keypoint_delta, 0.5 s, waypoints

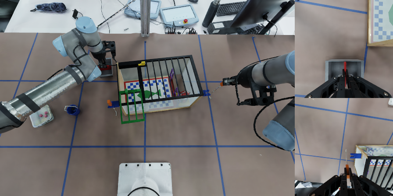R 357 540 277, -5 95 31, -99 0 -14, 12. L -259 751 500, -1 100 0, 14 0 -99, 7. Camera 796, 1 94 35, 100 -1 0

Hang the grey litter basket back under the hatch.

R477565495489500499512500502 L500500500499500506500500494
